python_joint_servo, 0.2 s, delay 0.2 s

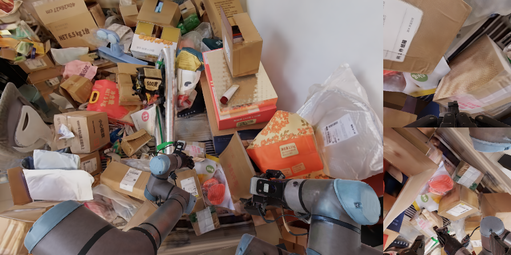R joints 55 -142 114 -71 -62 -70, 270 -178 497, 39 31 -87, -62 79 1, 88. L joints 50 -64 118 -181 -99 15, 559 -44 183, 36 -50 -79, 84 55 3, 0. Camera 148 43 1115, 54 -12 -83, -22 -98 0
right.servo_j([0.965, -2.476, 1.990, -1.238, -1.082, -1.227])
right.gripper.move(0.088)
left.servo_j([0.868, -1.120, 2.064, -3.152, -1.721, 0.263])
left.gripper.move(0.000)

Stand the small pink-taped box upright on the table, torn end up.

left.servo_j([0.884, -1.066, 2.042, -3.146, -1.761, 0.191])
